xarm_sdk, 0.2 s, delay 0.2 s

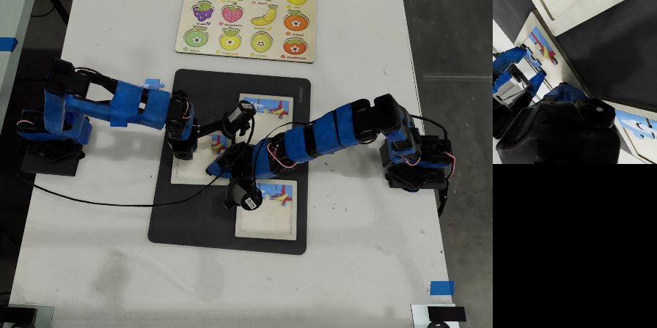R -52 27 9, -10 77 -63, -49 -59 -64, 0. L -7 88 19, 0 2 -100, -100 -5 -1, 36. Camera -266 -31 681, 33 1 -94, 7 -100 2
right.set_servo_cartesian([-51.9, 27.4, 8.8, -134.5, 26.1, -15.8])
right.set_gripper_position(0)
left.set_servo_cartesian([-6.6, 87.9, 19.3, -179.7, 0.9, -87.2])
left.set_gripper_position(266)

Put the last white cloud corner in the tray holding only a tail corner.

right.set_servo_cartesian([-53.4, 19.8, -1.7, -134.5, 26.1, -15.7])
right.set_gripper_position(1)
left.set_servo_cartesian([-6.7, 87.9, 20.4, -179.8, 0.4, -87.2])
left.set_gripper_position(376)
